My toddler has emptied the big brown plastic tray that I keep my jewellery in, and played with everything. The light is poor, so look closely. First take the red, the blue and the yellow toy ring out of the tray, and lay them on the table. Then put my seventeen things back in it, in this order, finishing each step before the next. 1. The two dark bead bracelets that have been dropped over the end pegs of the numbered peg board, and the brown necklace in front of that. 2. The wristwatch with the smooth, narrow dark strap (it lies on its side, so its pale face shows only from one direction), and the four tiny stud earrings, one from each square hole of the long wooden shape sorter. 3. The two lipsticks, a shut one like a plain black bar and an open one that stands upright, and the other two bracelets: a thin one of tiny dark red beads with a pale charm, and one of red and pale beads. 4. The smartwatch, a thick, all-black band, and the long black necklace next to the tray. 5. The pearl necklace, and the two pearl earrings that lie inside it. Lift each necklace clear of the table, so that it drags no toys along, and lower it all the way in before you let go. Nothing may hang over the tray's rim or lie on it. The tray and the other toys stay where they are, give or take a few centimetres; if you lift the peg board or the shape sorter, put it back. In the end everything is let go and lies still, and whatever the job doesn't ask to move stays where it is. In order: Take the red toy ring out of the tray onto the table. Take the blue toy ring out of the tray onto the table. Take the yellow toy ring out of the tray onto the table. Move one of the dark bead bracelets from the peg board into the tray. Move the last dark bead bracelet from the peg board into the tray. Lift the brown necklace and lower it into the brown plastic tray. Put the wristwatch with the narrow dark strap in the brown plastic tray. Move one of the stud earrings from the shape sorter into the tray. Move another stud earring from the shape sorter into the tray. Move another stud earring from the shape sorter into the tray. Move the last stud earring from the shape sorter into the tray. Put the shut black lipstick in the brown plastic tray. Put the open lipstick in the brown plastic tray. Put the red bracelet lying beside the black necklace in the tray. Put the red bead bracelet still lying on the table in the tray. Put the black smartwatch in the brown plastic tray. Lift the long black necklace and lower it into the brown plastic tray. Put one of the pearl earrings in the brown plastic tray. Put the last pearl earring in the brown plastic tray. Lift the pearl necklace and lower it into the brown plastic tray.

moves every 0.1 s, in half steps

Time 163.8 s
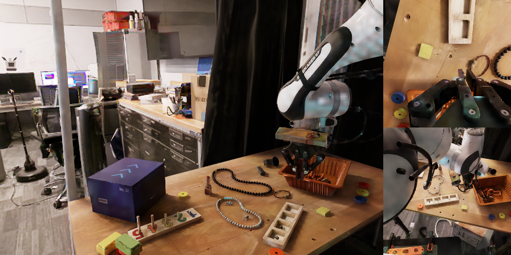C515 R588597442499600502419499559007e600472338

R558490579
R558490579
R558490579
R556504575
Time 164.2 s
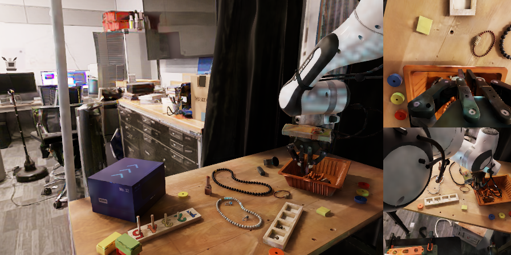C515 R597597454500600502419499559007e597476347

R552518573
R535514550
R522528535
R509532523
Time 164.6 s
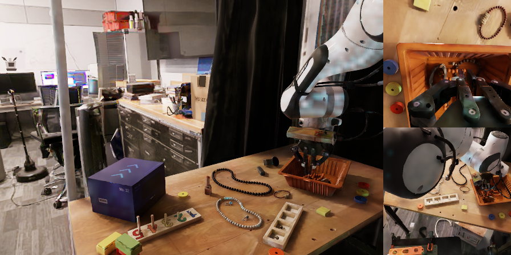C515 R603603461500600501419500559007e595481355

R503532518
R501520514
R501514514
R499510510
